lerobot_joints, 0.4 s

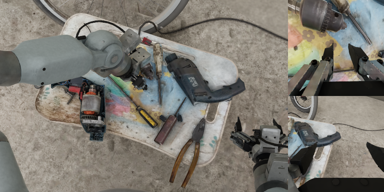R joints -80 37 17 138 62 -32 40, 421 -205 178, 81 14 -57, 17 -99 0, 92. L joints -30 -50 94 -85 -114 39 -4, 487 128 18, 4 -33 -94, -50 -82 26, 27. Camera 115 31 1223, 27 7 -96, 24 -97 0
{"right_j1.pos": -79.9, "right_j2.pos": 36.7, "right_j3.pos": 17.4, "right_j4.pos": 138.2, "right_j5.pos": 61.6, "right_j6.pos": -32.2, "right_j7.pos": 40.3, "right_grip.pos": 100, "left_j1.pos": -29.7, "left_j2.pos": -50.1, "left_j3.pos": 93.9, "left_j4.pos": -85.2, "left_j5.pos": -114.2, "left_j6.pos": 39.2, "left_j7.pos": -3.7, "left_grip.pos": 30}

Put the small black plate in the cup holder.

{"right_j1.pos": -79.9, "right_j2.pos": 36.7, "right_j3.pos": 17.4, "right_j4.pos": 138.2, "right_j5.pos": 61.6, "right_j6.pos": -32.2, "right_j7.pos": 40.3, "right_grip.pos": 100, "left_j1.pos": -44.8, "left_j2.pos": -52.5, "left_j3.pos": 104.2, "left_j4.pos": -87.5, "left_j5.pos": -122.9, "left_j6.pos": 41.6, "left_j7.pos": -3.6, "left_grip.pos": 31}
